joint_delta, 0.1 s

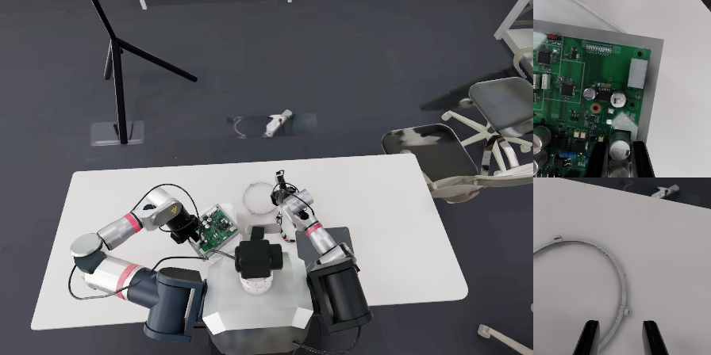R joints -42 -19 18 -84 168 -59 105, 493 -113 72, 59 17 -79, 27 -96 -1, 35. L joints -52 80 -43 -113 -88 -77 2, 277 264 177, -18 -18 -97, -72 70 0, 19. Camera -134 -23 1327, 50 -2 -87, -6 -100 -1

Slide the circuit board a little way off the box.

R500500500500500500500499 L499499500502499499501514
